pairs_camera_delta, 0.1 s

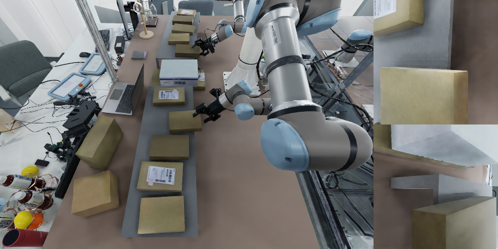R 64 -597 1412, -82 30 49, -58 -49 -65, 88. L 69 -31 983, -68 46 57, 73 35 58, 88. Camera 918, 0 -58 -81

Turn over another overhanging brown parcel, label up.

R: position x=+0 y=+0 z=+0 rotation rx=-0.1 ry=+0.0 rz=+0.1 grip=-4 | L: position x=+0 y=+0 z=+0 rotation rx=+0.0 ry=-0.1 rz=+0.1
